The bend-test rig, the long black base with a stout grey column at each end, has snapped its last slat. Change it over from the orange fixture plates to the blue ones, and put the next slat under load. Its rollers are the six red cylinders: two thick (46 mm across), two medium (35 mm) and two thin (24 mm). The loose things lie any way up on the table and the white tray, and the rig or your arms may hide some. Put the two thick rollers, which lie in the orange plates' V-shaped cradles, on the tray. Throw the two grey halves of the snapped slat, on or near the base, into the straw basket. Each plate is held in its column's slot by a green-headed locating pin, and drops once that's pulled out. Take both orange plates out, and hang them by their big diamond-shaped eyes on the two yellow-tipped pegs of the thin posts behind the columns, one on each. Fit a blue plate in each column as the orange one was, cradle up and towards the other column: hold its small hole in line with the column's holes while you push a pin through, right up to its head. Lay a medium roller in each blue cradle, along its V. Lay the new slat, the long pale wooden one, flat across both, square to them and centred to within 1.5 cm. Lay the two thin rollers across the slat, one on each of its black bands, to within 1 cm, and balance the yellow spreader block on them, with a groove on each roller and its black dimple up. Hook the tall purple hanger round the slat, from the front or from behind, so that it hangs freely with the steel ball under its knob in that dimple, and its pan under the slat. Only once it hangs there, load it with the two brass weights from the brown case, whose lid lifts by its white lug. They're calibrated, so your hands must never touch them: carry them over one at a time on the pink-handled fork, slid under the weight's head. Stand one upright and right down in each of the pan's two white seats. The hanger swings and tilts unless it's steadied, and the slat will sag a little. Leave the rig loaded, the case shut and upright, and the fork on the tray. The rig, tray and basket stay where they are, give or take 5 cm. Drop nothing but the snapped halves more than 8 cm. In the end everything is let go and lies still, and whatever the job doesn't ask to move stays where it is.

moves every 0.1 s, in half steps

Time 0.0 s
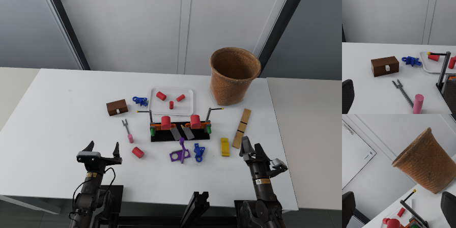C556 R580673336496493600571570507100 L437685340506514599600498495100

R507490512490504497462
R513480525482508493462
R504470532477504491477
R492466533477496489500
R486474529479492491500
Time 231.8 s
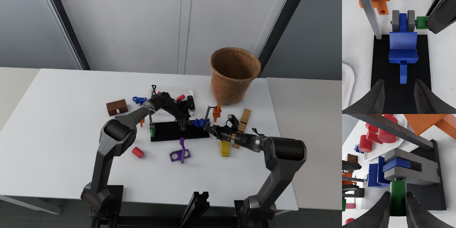C556 R549717374432548556560580503018 L527713383559580507508502400035

R503492516
R501492516
R501492516
R501492516
R503492516
R503492516
R501492514
R501492512
R501492512
R501492512
R501492512
R501492512
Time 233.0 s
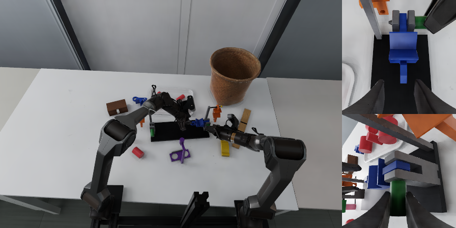C556 R549717375433548556560580503018 L527713383559580507508502400035

R501494510
R500494508
R500494508
R500494508
R500494508
R500494508
R500496502
R498498496500500502500
R498500492500498502500
R497502488498498500500
R497502490
R497502490
R497502490498498502514
R497502490498498500514
R497502490500498500508
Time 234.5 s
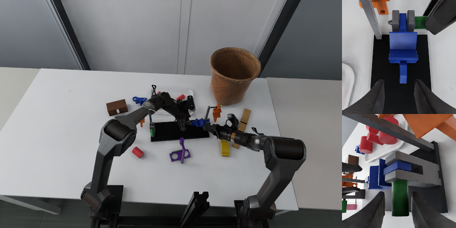C556 R549717375432548556559580503031 L527713383559580507508502400035

R497502490
R497502490
R499502490
R499504490
R499504490
R499504490
R499504490
R499504490
R499504490
R500504492
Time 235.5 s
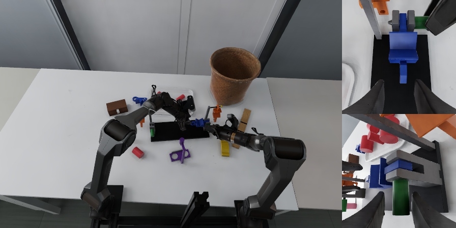C556 R549717375432548555559580504032 L527713383559580507508502400035

R500504494
hold
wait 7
R517488485 L484484503498496500500
R534476470 L468468506496490500500
R545470476506508494500 L457468518494476500500
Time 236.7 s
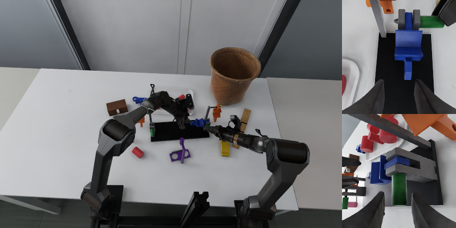C556 R552715372433548556560580504032 L524710385559580510513502401035

R543470488513516485500 L453474527490466499500
R540478504519524477500 L454486529488458499500
R545486516520530471500 L456494530486454499500
R551494517516532467500 L458492534488452499500
R555496513514532463500 L460490536490452499500
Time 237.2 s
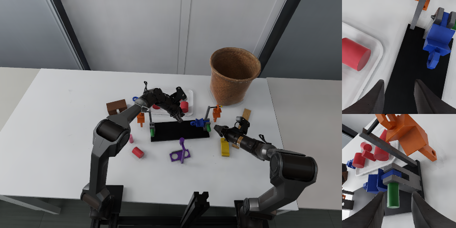C556 R561710372451549572573568503032 L516708392555581520541495409035

R560496505510530461500 L460488536492452498500
R566496498508528460500 L460488536492450498500
R570494490502526458500 L460490536492450498500
R571494484500524458500 L460490534492450498500
R573494476494522456500 L460490534492450498500
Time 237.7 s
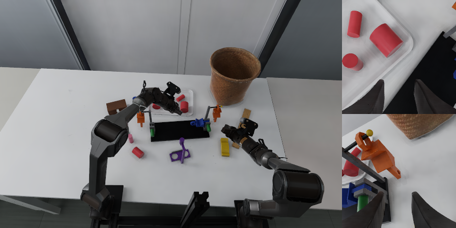C556 R574708371479555581589545493032 L509707399545583532570489429035

R572492468492520456500 L460486536494452496500
R574488460486518457500 L462482536496452496500
R573486452482514457500 L462482536496450496500
R556490459482510467500 L462484536496450496500
R542490470487506475500 L462486534496450498500
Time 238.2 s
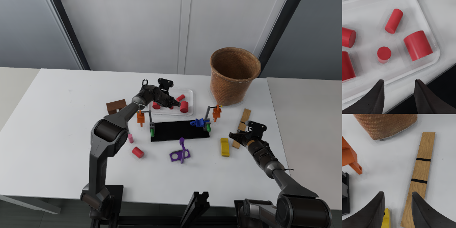C556 R586705363503564577597517482032 L501705406534584542590485458035

R533484472489506477500 L462492530494452498500
R523482481491502486500 L473500518494468500500
R525478475487500487500 L473504514492468500500
R524470465483494485500 L471506514492466500500
R514470467485492491500 L476504509494474500500
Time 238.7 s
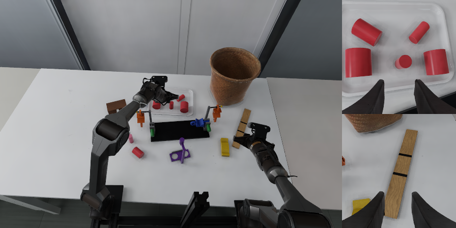C556 R592702357513568572598503480032 L496705411523585547597483484035

R509464449479486489500 L474504509494474500500
R503466452481486489500 L478504509494478500500
R489462445482480493500 L471506512494468500500
R475458441484474497500 L463510514492460500500
R474466457488476499500 L468508510494468500500
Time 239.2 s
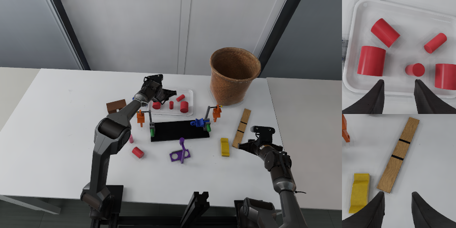C556 R591695346508576565600496493032 L492706414514587548598482505035

R464470466494476504500 L464510508492466500500
R458470470496476506500 L460512510492462500500
R455466474500476508500 L453516511490454499500
R455468480502476508500 L447518511490452499500
R465474486502482508500 L444524507490452501500
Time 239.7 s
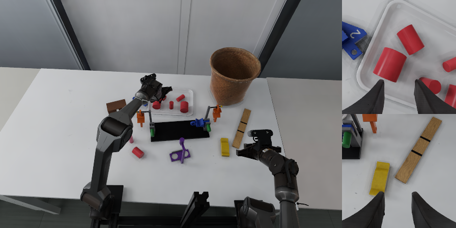C556 R583691340495577564600499509032 L484708417502589545592481533035

R471478492502486506500 L442526503490452501500
R482482495502492504500 L444528501488454501500
R490486499 L444530499488454501500
R494488500 L446530497490460501500
R496488502 L452528495490466501500
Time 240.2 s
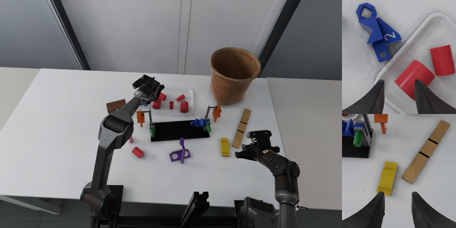C556 R581690339491576564599500514032 L474714417490592538577484561035

R496490502 L466520494494478500500
R496490502 L474520495494484502500
R496490502 L478520497496488502500
R496488502 L478524497494490502500
R496488502 L478522499496492504500
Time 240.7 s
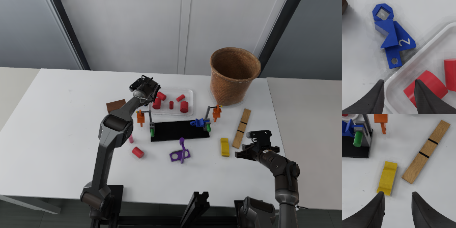C556 R581690339491576564599500514032 L470718418487593535570484569035

R496490502 L482516499496494504500
R496490502 L488514499
R496490502 L488516501
R496490502 L488516503
R496490502 L490514503
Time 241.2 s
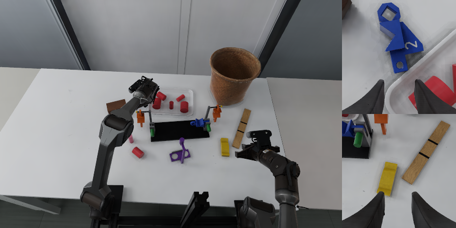C556 R581689339491576565599500514032 L469721418485593533569486571035

R496490500 L492508502
R498494500 L492504502
L494502500
L494502500
L494502500
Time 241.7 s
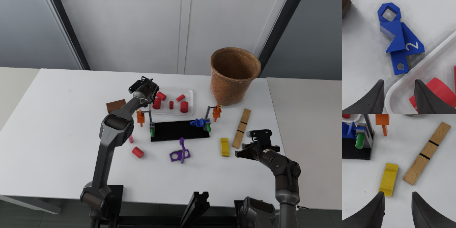C556 R581688339490576565599501514032 L469722418485593533569486571035

L494502500
L494502500
L494502500
L494502500
L494502500
L496502500
L496502500
L496502500
L496502500
L496500500
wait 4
L494514506
L495526510
L495528512
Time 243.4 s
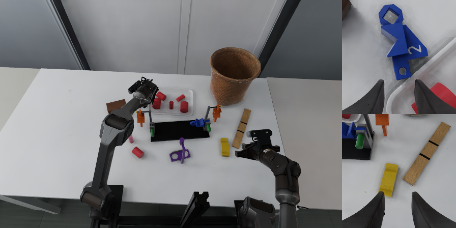C556 R581688339490576565599501514032 L467725419484593532569487571035

L497524512
L499518512
L499514512
L499512512
L501506510
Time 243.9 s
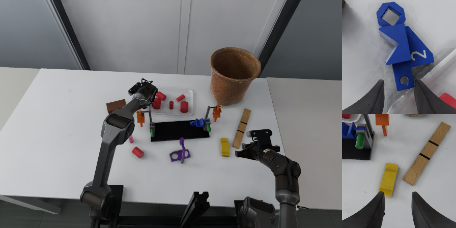C556 R581688339490576565599501514032 L467729420484593532569487571035

L501508510
L501508510
L500510508
L500504506
L500500504
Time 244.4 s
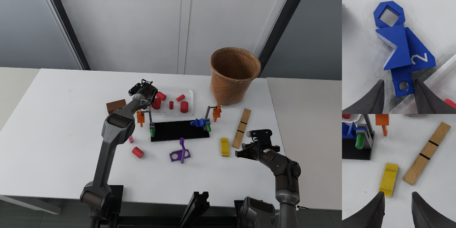C556 R581688339490576565599501514032 L466731421484593532569487571035

L500498504502502500464
L500496504502502500464
L500498502502502500479
L500498502500502500480
L500498502500502500480
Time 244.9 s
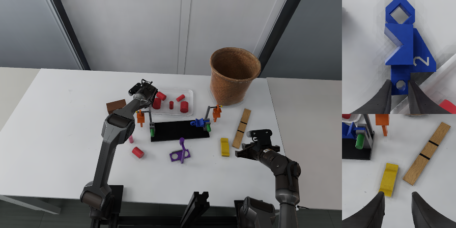C556 R581688339490576565599501514032 L466731422484593533569487571020

L500498500500502500480
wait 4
L502470500
L502444498
L514422495504512508490
L528406492509524516490
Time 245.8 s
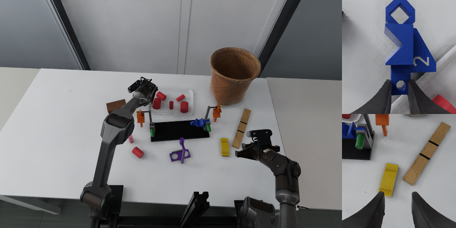C556 R581688339490576565599501514032 L466725422483593534572488568020

L537412488511534523490
L545422485514540527490
L543430484512540527490
L537438480512540527490
L535440478511542525490
